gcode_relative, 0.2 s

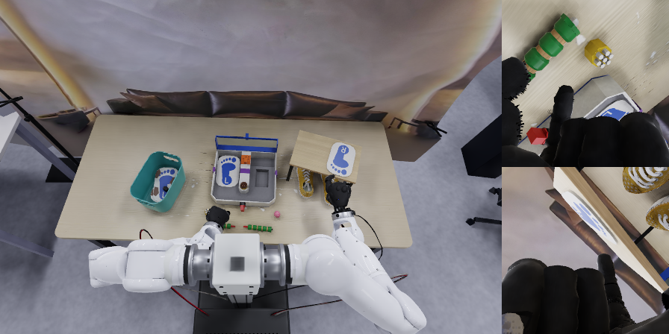R 379 -402 176, 67 -11 -74, -73 13 -68, 63, tips -63 -101 199, -41 -181 205, -42 -128 96, -29 -131 86, -8 -124 84. L 263 100 55, 0 0 -100, 100 -7 0, 36, tips -21 130 202, -13 170 188, -28 134 93, -16 135 89, 2 128 78. Camera -147 -24 1279, 49 -2 -87, -2 -100 1

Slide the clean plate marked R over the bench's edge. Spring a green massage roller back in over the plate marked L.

T1 G91 G1 X4.9 Y-8.6 Z-1.5 A0.0 B0.1 C0.0 S66.5
T2 G91 G1 X0.0 Y-0.1 Z0.0 A0.0 B0.1 C0.0 S38.1
